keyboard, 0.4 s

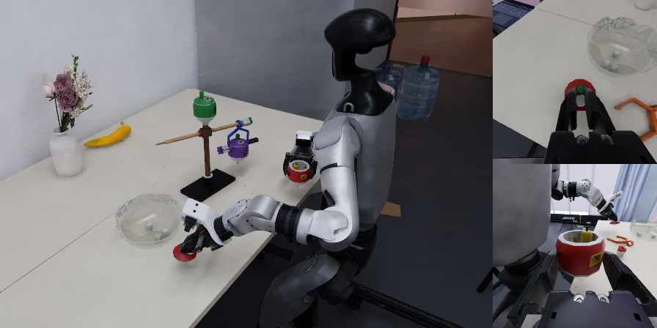R 144 641 983, -22 4 -97, -98 -1 22, 60. L -136 647 709, -78 61 15, 15 -5 99, 10. Camera 718, 0 52 85, 100 0 0

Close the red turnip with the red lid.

R> x15 L> d29 r12 w27 i1 e15 j4 x10
